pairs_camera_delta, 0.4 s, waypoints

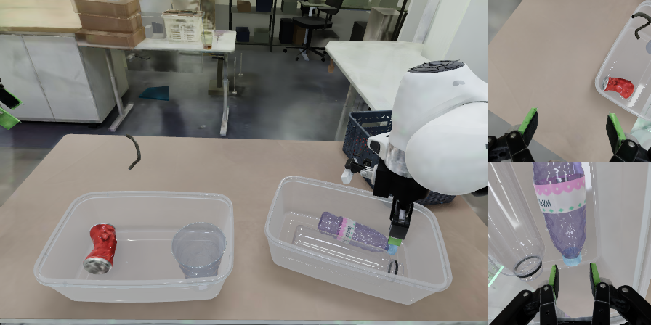R 318 146 609, 12 83 55, 45 -53 71, 43. L -418 -86 534, 43 59 68, 49 48 -73, 83. Camera 545, 4 -79 -61

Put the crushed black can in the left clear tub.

R: position x=+0 y=-70 z=-39 rotation rx=+0.5 ry=+1.5 rz=+1.8 grip=+4 | L: rotation rx=-0.1 ry=+0.1 rz=+0.0
